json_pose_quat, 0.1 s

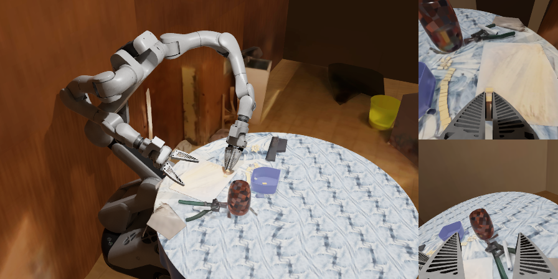R 335 -264 189, 92 -1 -38, -13 -95 -29, 119. L 427 5 38, -8 -65 -75, -99 12 0, 12. Camera 855 -1468 1255, -28 78 -56, 94 34 0
{"right": {"position": [0.335, -0.264, 0.189], "rotation": [0.085, -0.819, 0.139, -0.550], "gripper": 0.119}, "left": {"position": [0.427, 0.005, 0.038], "rotation": [0.261, 0.620, -0.702, 0.233], "gripper": 0.012}}

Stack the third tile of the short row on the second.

{"left": {"position": [0.424, -0.004, 0.037], "rotation": [0.265, 0.621, -0.700, 0.233], "gripper": 0.007}}
